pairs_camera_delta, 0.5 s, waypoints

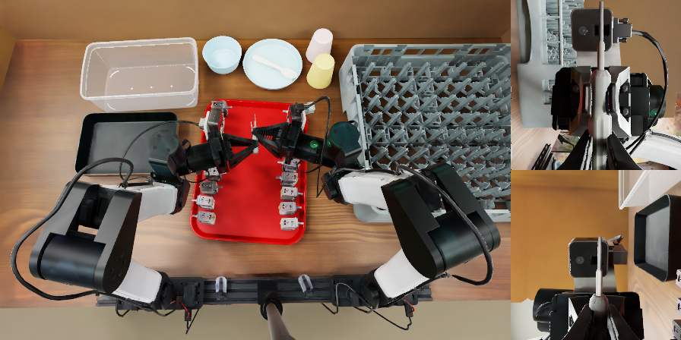R 5 -81 656, -95 -29 11, 1 33 94, 10. L -7 -54 647, 97 -24 9, 1 -33 -94, 10. Camera 787, 0 -31 -95

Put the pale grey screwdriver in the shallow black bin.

R: position x=+3 y=+0 z=+0 grip=+24 | L: position x=-3 y=+1 z=+0 grip=-10
